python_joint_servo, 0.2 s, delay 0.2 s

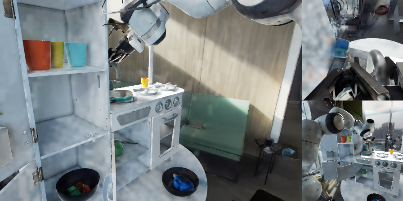R joints 3 23 -3 -86 44 146 128, 829 52 601, 66 37 -65, 42 -90 -9, 45. Camera 46 472 672, 72 -64 -27, -66 -75 4
arm.servo_j([0.049, 0.394, -0.056, -1.502, 0.759, 2.551, 2.231])
arm.gripper.move(0.045)

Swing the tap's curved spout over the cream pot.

arm.servo_j([0.104, 0.384, -0.094, -1.524, 0.778, 2.578, 2.573])
